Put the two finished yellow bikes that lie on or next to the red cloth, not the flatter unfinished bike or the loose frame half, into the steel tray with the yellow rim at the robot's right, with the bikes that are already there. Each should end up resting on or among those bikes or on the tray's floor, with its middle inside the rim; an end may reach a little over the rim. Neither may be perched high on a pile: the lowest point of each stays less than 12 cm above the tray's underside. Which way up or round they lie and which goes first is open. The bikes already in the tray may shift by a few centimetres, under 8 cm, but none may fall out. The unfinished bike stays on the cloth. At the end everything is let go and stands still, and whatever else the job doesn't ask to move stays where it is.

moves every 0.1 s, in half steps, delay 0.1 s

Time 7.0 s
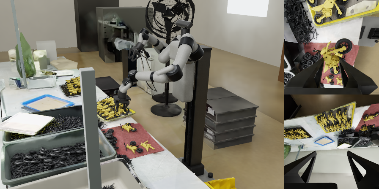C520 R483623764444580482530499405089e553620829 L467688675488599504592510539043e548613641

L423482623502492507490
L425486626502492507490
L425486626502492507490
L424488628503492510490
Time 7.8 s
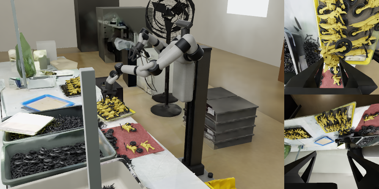C520 R483623764444580482530499405089e553620829 L441689717482598504585513551043e524617684

L492546521
L493530512
L493522508
L497516501499502502520
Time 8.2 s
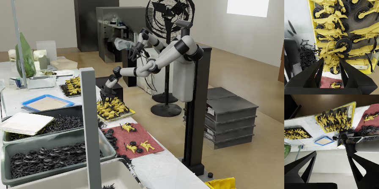C520 R483623764444580482530499405089e553620829 L439696721482598505585513551043e523617693

L499510497497500501520
L498508493497500501519
L497502497e501506496
L493496502
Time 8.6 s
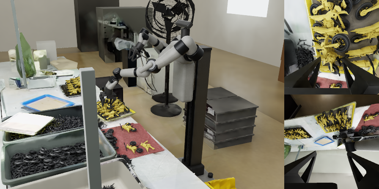C520 R483623764444580482530499405089e553620829 L440699721483599504585512552061e523617695

L493496502
L497500497
hold
hold
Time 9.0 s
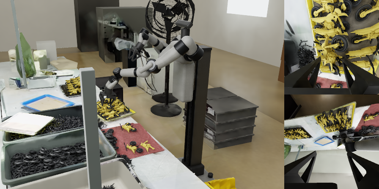C520 R483623764444580482530499405089e553620829 L439698721482598504585514551061e523618694

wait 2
L504466499
L512434496
L540432455499498496500
L560448411498496493500
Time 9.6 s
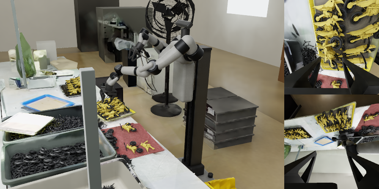C520 R483623764444580482530499405089e553620829 L441690723480598505586515549062e524618687

L581494372496492488500
L584522358495490485500
L586530363495492483507
L588526370497492484507
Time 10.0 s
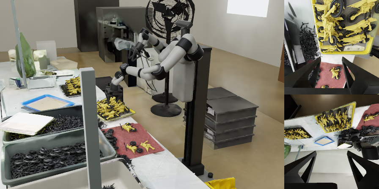C520 R483623764444580482530499405089e553620829 L454687702485599503585512551063e532619664

L586528374498492487506
L586534376498492487500
L587550385499494485500
L582556391499494485500
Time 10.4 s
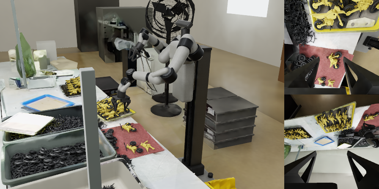C520 R483623764444580482530499405089e553620829 L469692678491600500584507554069e544619646

L567554416498494487500
L550546439500496489500
L525526473
L510508491
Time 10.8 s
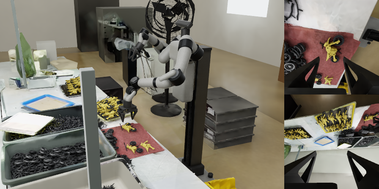C520 R483623764444580482530499405089e553620829 L481702663499600499583501555069e553619639

hold
hold
L501526496
L503552492
L508562495
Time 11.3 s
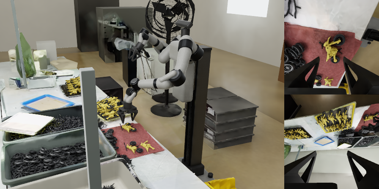C520 R483623764444580482530499405089e553620829 L481705662499600500583501556069e554621639

L507554505
L498534506
L497524503
L497512501499500502460
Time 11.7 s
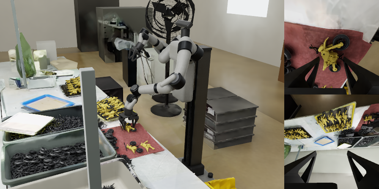C520 R483623764444580482530499405089e553620829 L483714662501600501583499556069e554626641

L497504501499500502460
L497498501500500500460
L498498499500500500460
L498498499500500500460
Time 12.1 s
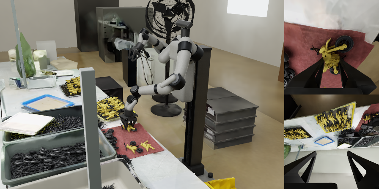C520 R483623764444580482530499405089e553620829 L483716662500600500583500556041e554627641

L498498499500500500460
L498466499
L497436501
L496418499
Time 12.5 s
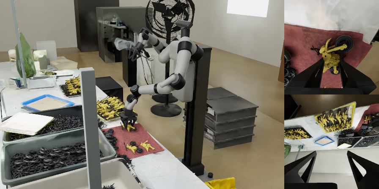C520 R483623764444580482530499405089e553620829 L482712663499600501583500555041e554625641

L502422490
L510458491
L510488495
L511502498
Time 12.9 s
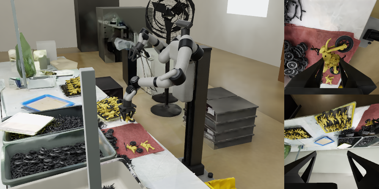C520 R483623764444580482530499405089e553620829 L480699662497600500584502555041e554618638

L511506498
L511506498
L511504500
L509504499
L505502498
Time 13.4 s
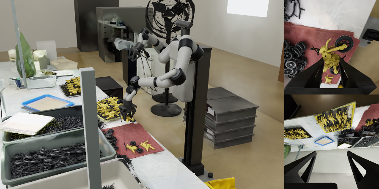C520 R483623764444580482530499405089e553620829 L481700662498600500583501555041e554618637

hold
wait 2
L492488527
L483474553
L467458590
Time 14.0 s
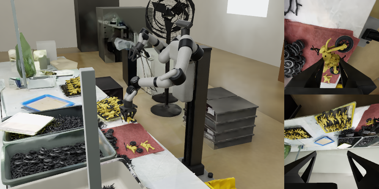C520 R483623764444580482530499405089e553620829 L482700663501600499582500557041e553618639

L452442608
L451442618
L452448621
L450458625
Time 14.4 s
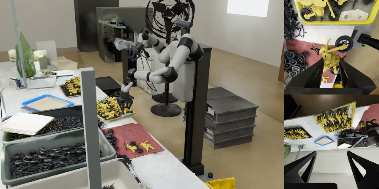C520 R483623764444580482530499405089e553620829 L475691684501600500582499557041e542617648

L449464628
L454476632
L454482632
L455490630
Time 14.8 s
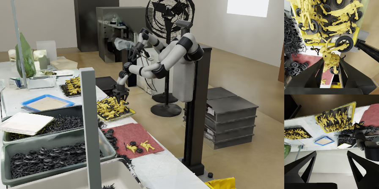C520 R483623764444580482530499405089e553620829 L467687707502600500582498557041e530616666

L454496632
L466522605
L475544576502504505490
L486550538
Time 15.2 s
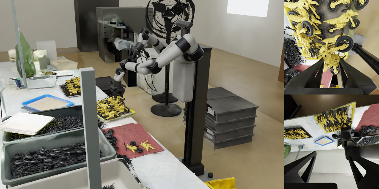C520 R483623764444580482530499405089e553620829 L460689729501600500583499556041e524615688

L495544515e500504530
L493526508e498496518
L490516509
L490506509501502503520
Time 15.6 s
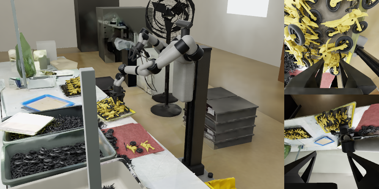C520 R483623764444580482530499405089e553620829 L460698730501600499582499557041e524618694

L493500508501502503520
L495498507501502503519
L494498504
L494498504
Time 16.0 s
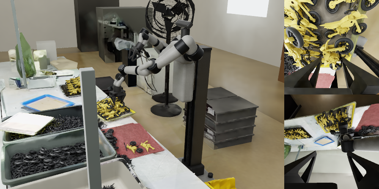C520 R483623764444580482530499405089e553620829 L460699731501600500582499557059e524617695

L495498502
L495498502
L495498502
hold
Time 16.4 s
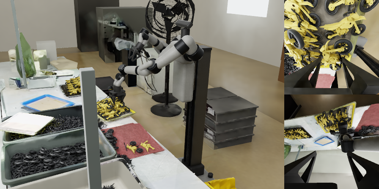C520 R483623764444580482530499405089e553620829 L459698731501600501583499556060e524617695

hold
hold
L498474499
L500448500
L501418498
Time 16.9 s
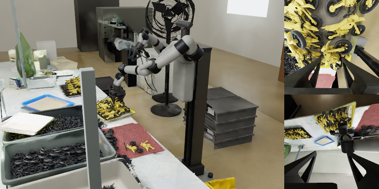C520 R483623764444580482530499405089e553620829 L459696731499600501583500556060e524616694

L501410496
L500422489
L502438490
L505468491
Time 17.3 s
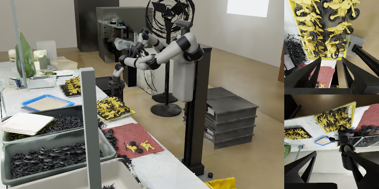C520 R483623764444580482530499405089e553620829 L458680732499600501583501556060e522609691

L505490493
L508502495
L508502496
L508502496
L507502498
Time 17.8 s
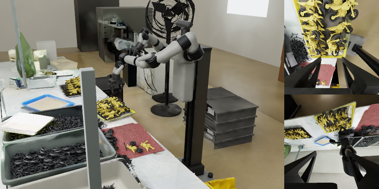C520 R483623764444580482530499405089e553620829 L458677732498600500583501555060e522607690

L505502498
hold
hold
hold
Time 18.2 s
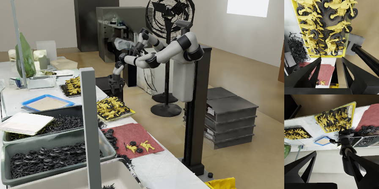C520 R483623764444580482530499405089e553620829 L459677731499600501583500556060e522607690

hold
hold
hold
hold
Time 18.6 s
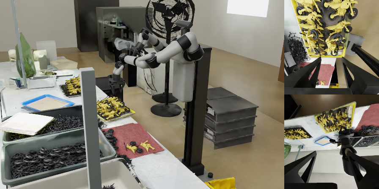C520 R483623764444580482530499405089e553620829 L459677731500600501583500556060e522607690

hold
hold
hold
hold
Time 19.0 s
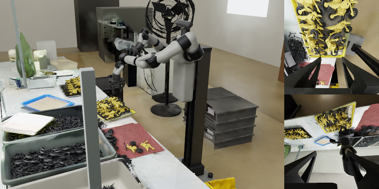C520 R483623764444580482530499405089e553620829 L459677731500600501583500556060e522607690

hold
hold
hold
hold
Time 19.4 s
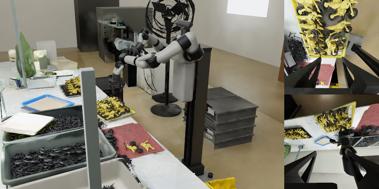C520 R483623764444580482530499405089e553620829 L459677731500600501583500556060e522607690

done
